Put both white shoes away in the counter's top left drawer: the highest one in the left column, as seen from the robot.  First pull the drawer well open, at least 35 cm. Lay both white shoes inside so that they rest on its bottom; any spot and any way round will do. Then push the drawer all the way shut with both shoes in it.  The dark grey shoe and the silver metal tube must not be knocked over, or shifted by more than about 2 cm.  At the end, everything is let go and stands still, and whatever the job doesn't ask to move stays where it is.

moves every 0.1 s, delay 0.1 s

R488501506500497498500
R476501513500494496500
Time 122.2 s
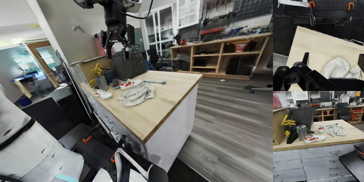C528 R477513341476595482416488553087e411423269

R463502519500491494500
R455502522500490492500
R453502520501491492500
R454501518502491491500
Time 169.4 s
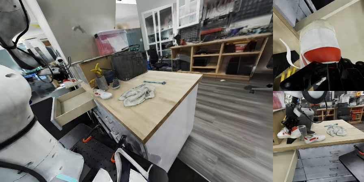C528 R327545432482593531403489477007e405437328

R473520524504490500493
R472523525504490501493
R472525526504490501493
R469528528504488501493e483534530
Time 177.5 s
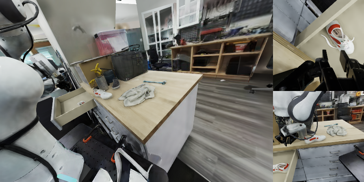C528 R322562434498597526401495510029e387447334

R523453475497529499500
R522457478497529500500
R521460479497529500500
R521464481498529501500
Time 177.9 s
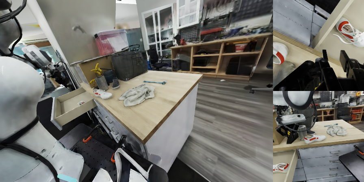C528 R329551430506598521407498537029e389441328

R521467484499529501500
R520470487499530501500
R520473488500530501500
R520476491500530501500
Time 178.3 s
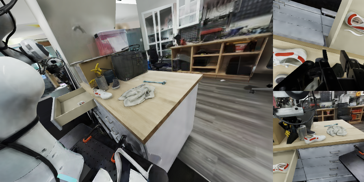C528 R337544428511598515423499564029e391438324

R519478494501530501500
R519482496501530502500
R518484498502530502500
R518487501503529501500
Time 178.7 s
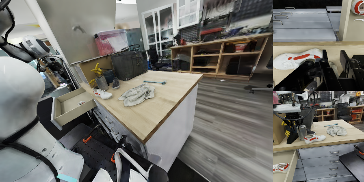C528 R343542427513599511441499581029e392437323

R518489502503529501500
R518492503503530501500
R518494504503530501500
R518495505504530500500
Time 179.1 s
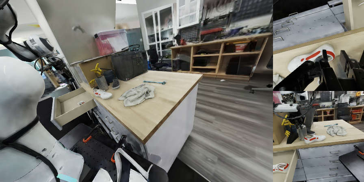C528 R351542429516598508469498595029e393436323

R518497506504530500500
R517500507504530499500
R516502508503530499500
R516505509503530499500
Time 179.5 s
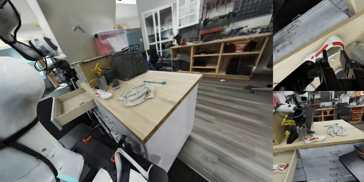C528 R358543430518598505493496600029e393437324

R515506511504530499500
R516507512504530498500
R516508512504530498500
R514508511503528497500
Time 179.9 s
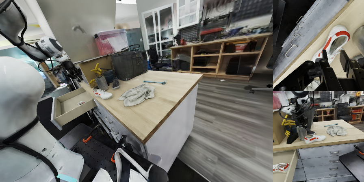C528 R365547432520598501522494597029e393439327

R511507511503525497500
R508506510503521497500
R502502508503515498500
R500501507502513499500
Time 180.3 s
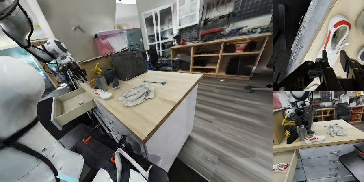C528 R371551434523597498541492591029e392441330

R499499507502511499500
R500499507502511499500
R500500507502511498500
R500500507502511498500
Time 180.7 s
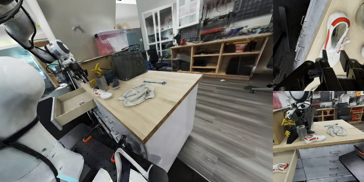C528 R373553435523597496548492587029e391443331

R500501507502511498500
R499499506503509499500
R497497506503506499500
R495495505502504499500
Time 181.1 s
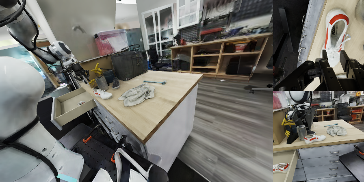C528 R374554435524597494554492584029e391444333

R494494505502503499500
R493494504502503499500
R493494504502503499500
R494495503502502500500
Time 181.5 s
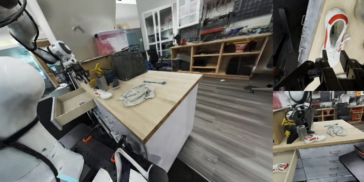C528 R374554436524597495556491583029e391444333

R497496502
hold
hold
hold
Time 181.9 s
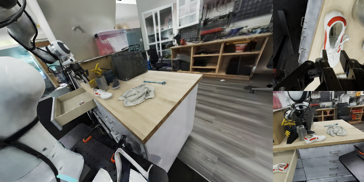C528 R373553437524597496556490582029e390444333

hold
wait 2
R499514503494500498500
R499529508489501496500
R498528510490501496500
